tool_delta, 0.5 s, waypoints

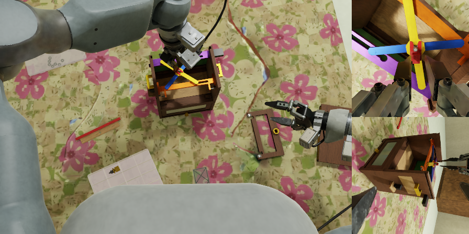R 262 908 257, -86 41 30, -37 -91 17, 101. L 3 922 400, 6 100 -6, -67 0 -74, 17. Camera 1200, 0 97 26, 100 0 0

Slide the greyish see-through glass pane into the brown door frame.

R584443578549499475466 L521572458534522529508
